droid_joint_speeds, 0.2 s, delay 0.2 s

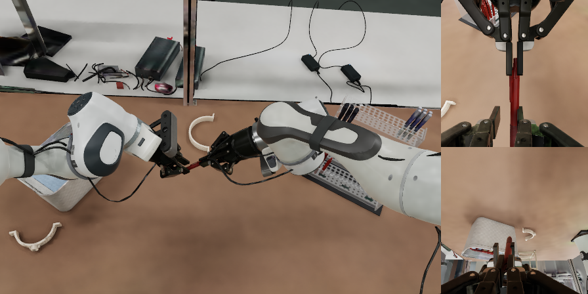R joints 10 10 25 -117 64 139 77, 489 -49 301, -2 77 -64, -100 -3 0, 8. L joints -1 21 -44 -114 -29 152 72, 496 7 264, 3 -63 -77, -100 -4 0, 25. Camera -10 -6 1097, 57 -9 -82, -3 -100 9

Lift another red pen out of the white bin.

[-0.07, -0.14, -0.09, -0.05, -0.19, -0.16, 0.18, 1.00, 0.12, -0.13, 0.01, -0.07, -0.03, -0.10, -0.02, 0.71]
